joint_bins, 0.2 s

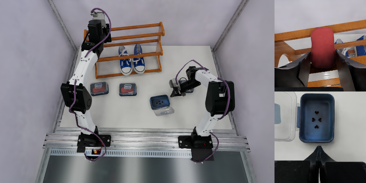R joints 2 105 68 -65 -52 -106, 279 -177 68, -18 79 -59, 98 22 0, 0. L joints -9 108 108 -19 -11 -2, 563 249 316, 95 4 -31, 3 -100 -1, 50. Camera -163 29 960, 47 2 -88, 2 -100 -1

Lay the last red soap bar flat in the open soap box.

128 128 128 128 128 128 0 126 113 117 124 129 128 77
